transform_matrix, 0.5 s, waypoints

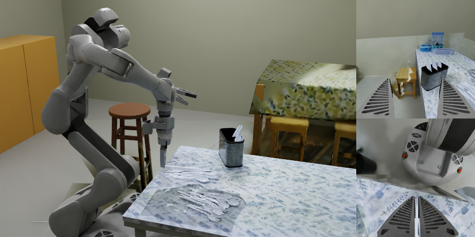R 339 -107 38, -5 1 -100, -25 97 2, 8. L 350 250 241, 95 -2 -32, -2 -100 1, 119. Camera 980 -1667 873, -32 88 -34, 94 34 0
right matrix: -0.968 -0.246 -0.046 0.339 -0.247 0.969 0.014 -0.107 0.041 0.025 -0.999 0.038; gripper: 0.008
left matrix: 0.325 -0.020 0.946 0.350 0.000 -1.000 -0.021 0.250 0.946 0.007 -0.324 0.241; gripper: 0.119

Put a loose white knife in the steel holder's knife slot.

right matrix: -0.934 0.215 -0.287 0.370 0.121 0.942 0.313 -0.082 0.337 0.257 -0.906 0.166; gripper: 0.005
